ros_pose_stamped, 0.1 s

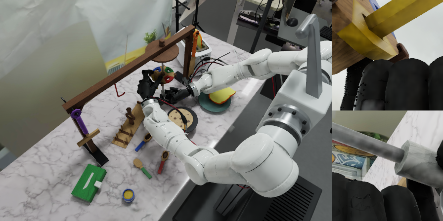R 577 -103 50, 87 11 -48, 5 -99 -13, 20, tips 22 -138 206, 32 -152 190, 12 -122 113, 25 -126 115, 25 -115 98. L 583 -64 221, -6 -98 19, 100 -7 -3, 34, tips -18 144 192, -7 180 197, -8 130 109, -4 126 98, 9 126 85. Camera 41 551 1052, 36 -46 -81, -79 -61 0
right_pose: {position: {x: 0.5767, y: -0.1034, z: 0.0496}, orientation: {x: -0.861, y: 0.012, z: -0.504, w: 0.070}}
right_gripper: {position: 0.0199}
right_thumb: {thumb_x: 0.0222, thumb_y: -0.1379, thumb_z: 0.2058}
right_index: {index_x: 0.0317, index_y: -0.1516, index_z: 0.1898}
right_middle: {middle_x: 0.0124, middle_y: -0.1216, middle_z: 0.1126}
right_ring: {ring_x: 0.0253, ring_y: -0.1258, ring_z: 0.1148}
right_little: {little_x: 0.0251, little_y: -0.1148, little_z: 0.0978}
left_pose: {position: {x: 0.5833, y: -0.0639, z: 0.2208}, orientation: {x: 0.458, y: 0.443, z: -0.571, w: 0.518}}
left_gripper: {position: 0.0345}
left_thumb: {thumb_x: -0.0176, thumb_y: 0.1440, thumb_z: 0.1923}
left_index: {index_x: -0.0065, index_y: 0.1799, index_z: 0.1965}
left_middle: {middle_x: -0.0085, middle_y: 0.1301, middle_z: 0.1091}
left_ring: {ring_x: -0.0039, ring_y: 0.1262, ring_z: 0.0976}
left_little: {little_x: 0.0086, little_y: 0.1258, little_z: 0.0852}

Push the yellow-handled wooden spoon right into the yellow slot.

right_pose: {position: {x: 0.5766, y: -0.1035, z: 0.0498}, orientation: {x: -0.861, y: 0.012, z: -0.504, w: 0.070}}
right_gripper: {position: 0.0000}
right_thumb: {thumb_x: 0.0220, thumb_y: -0.1380, thumb_z: 0.2058}
right_index: {index_x: 0.0315, index_y: -0.1523, index_z: 0.1904}
right_middle: {middle_x: 0.0123, middle_y: -0.1217, middle_z: 0.1126}
right_ring: {ring_x: 0.0252, ring_y: -0.1258, ring_z: 0.1147}
left_pose: {position: {x: 0.5832, y: -0.0642, z: 0.2211}, orientation: {x: 0.458, y: 0.442, z: -0.570, w: 0.519}}
left_gripper: {position: 0.0397}
left_thumb: {thumb_x: -0.0185, thumb_y: 0.1433, thumb_z: 0.1926}
left_index: {index_x: -0.0073, index_y: 0.1811, index_z: 0.1970}
